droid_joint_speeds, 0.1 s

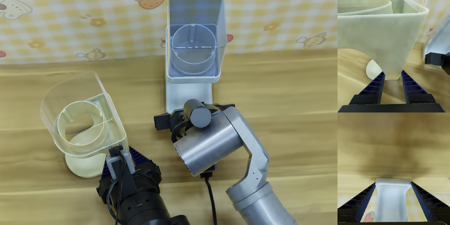R joints -34 -8 18 -78 -4 71 115, 497 -113 17, 40 2 -92, -4 100 1, 103. L joints -29 10 -64 -90 -37 88 0, 412 50 64, 83 24 -50, 27 -96 0, 45. Camera 184 -25 1022, 30 -4 -95, -12 -99 0

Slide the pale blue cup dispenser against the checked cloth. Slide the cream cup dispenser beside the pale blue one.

[0.00, 0.02, 0.01, 0.01, 0.01, -0.01, 0.02, 0.17, 0.03, 0.02, 0.00, 0.00, 0.03, -0.04, -0.01, 0.76]
